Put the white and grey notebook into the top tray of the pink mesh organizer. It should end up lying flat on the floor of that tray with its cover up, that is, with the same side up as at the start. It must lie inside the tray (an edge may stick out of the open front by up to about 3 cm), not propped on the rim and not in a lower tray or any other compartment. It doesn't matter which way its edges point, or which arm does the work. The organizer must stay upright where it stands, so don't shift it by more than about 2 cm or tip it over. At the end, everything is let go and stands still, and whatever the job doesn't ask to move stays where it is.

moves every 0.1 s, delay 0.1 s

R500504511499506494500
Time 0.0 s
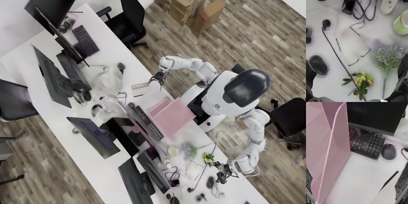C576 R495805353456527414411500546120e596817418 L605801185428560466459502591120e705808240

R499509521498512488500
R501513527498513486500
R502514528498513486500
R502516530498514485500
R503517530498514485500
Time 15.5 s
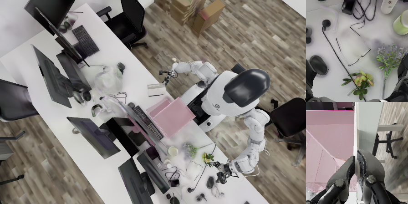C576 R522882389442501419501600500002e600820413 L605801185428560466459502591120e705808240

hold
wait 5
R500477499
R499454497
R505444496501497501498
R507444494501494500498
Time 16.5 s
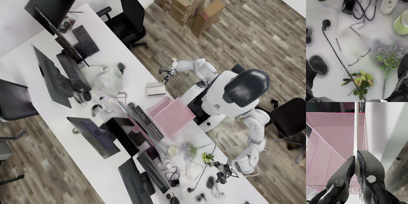C576 R521870388442500419501600499002e608816418 L605801185428560466459502591120e705808240

R507444493501492500498
R508445492501490501498e512465528
R508445491501489501498e506464528
R509447489501488500498
R508446490501489500498
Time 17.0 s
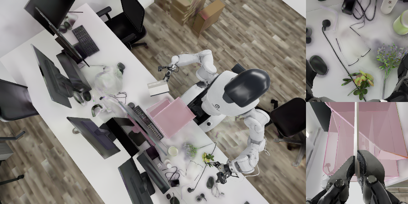C576 R524842384456499410500600499002e617801429 L605801185428560466459502591120e705808240

R508445490501489500498
R511446487501489501498
R514449483501489501498e500466516
R521456476501489500498e503467513
R527464470501489500498
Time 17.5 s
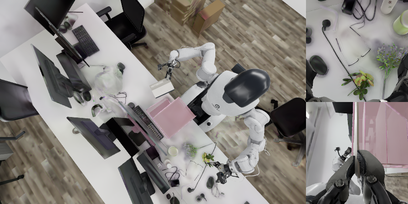C576 R529815376473499404500600499002e618787436 L605801185428560466459502591120e705808240

R528476471500491500498
R526487474500493500498
R525492474501493500498
R516496484501496500498
R517499484500496499498
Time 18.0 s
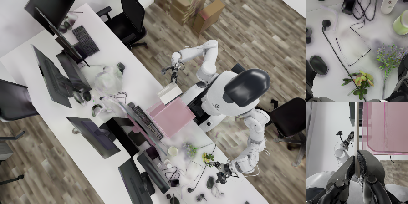C576 R541805362488499401499600499002e622780438 L605801185428560466459502591120e705808240

R522501479500495499498
R527501473500493500498
R516501484500496500498
R516500484500496499498
R521501478500495500498
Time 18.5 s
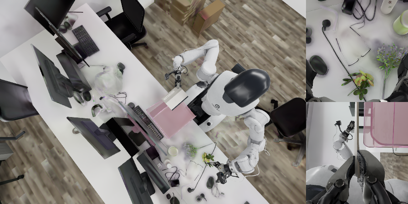C576 R551805353497499400500600499002e623780437 L605801185428560466459502591120e705808240

R527500473500493500498e505505496
R517500484500496499498e505506496
R515499483
R521502478
R524501476
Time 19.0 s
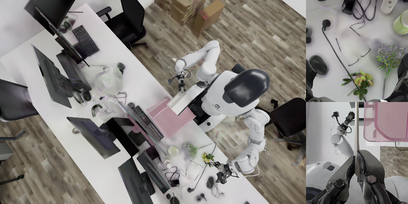C576 R561806343504500400500600500002e626781436 L605801185428560466459502591120e705808240

R517501483
R510508490e509510492
R506514494e506514492
R503513495
R503511495
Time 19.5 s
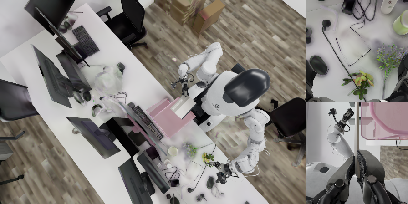C576 R568809336504500400500600500002e630783433 L605801185428560466459502591120e705808240

R502509496
R502508497
R501507498
R501506498
R501506498
